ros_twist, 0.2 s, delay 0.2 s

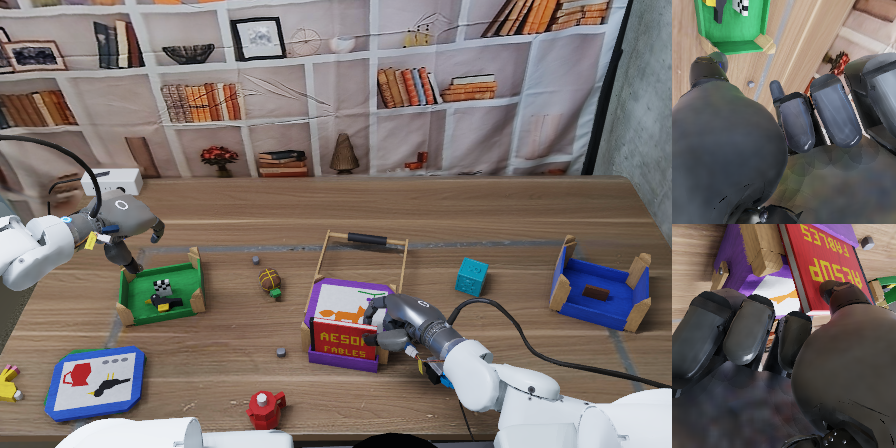R 435 -18 116, 15 58 -80, -97 23 -2, 9, tips -54 -155 228, -54 -172 227, -28 -136 138, -7 -141 132, 7 -152 120. L 546 383 228, 29 21 -93, 93 -28 23, 51, tips -70 137 222, -70 199 222, -32 148 126, -15 158 120, 5 162 111. Camera -182 47 963, 73 -2 -68, -4 -100 -1

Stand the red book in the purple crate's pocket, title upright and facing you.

right_twist: {linear: {x: 0.003, y: 0.003, z: 0.005}, angular: {x: 0.02, y: -0.01, z: 0.01}}
right_gripper: {position: 0.020}
right_thumb: {thumb_x: 0.000, thumb_y: 0.000, thumb_z: 0.000}
right_index: {index_x: 0.000, index_y: 0.000, index_z: 0.000}
right_middle: {middle_x: 0.000, middle_y: 0.000, middle_z: 0.000}
right_ring: {ring_x: 0.000, ring_y: 0.000, ring_z: 0.000}
right_little: {little_x: 0.000, little_y: 0.000, little_z: 0.000}
left_twist: {linear: {x: 0.000, y: 0.000, z: 0.000}, angular: {x: 0.00, y: 0.00, z: 0.00}}
left_gripper: {position: 0.052}
left_thumb: {thumb_x: 0.000, thumb_y: 0.000, thumb_z: 0.000}
left_index: {index_x: 0.000, index_y: 0.000, index_z: 0.000}
left_middle: {middle_x: 0.000, middle_y: 0.000, middle_z: 0.000}
left_ring: {ring_x: 0.000, ring_y: 0.000, ring_z: 0.000}
left_little: {little_x: 0.000, little_y: 0.000, little_z: 0.000}
